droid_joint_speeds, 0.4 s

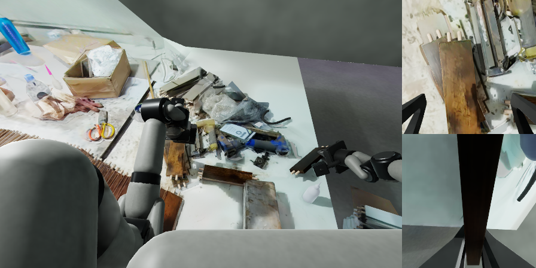R joints -24 52 -40 -59 -54 -18 4, 552 -407 38, 72 15 -68, 57 43 70, 14. L joints -1 2 -5 -117 22 89 19, 547 141 136, 47 -5 -88, -10 -99 0, 89. Torso joints 671. Base. Camera 62 58 643, 70 0 -71, 0 -100 -1

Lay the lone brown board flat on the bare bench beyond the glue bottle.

[0.00, -0.01, 0.02, 0.03, -0.02, -0.04, 0.01, 0.69, 0.00, 0.00, 0.00, 0.00, 0.00, 0.00, 0.00, 0.01, 0.000, 0.000, 0.000, 0.000]
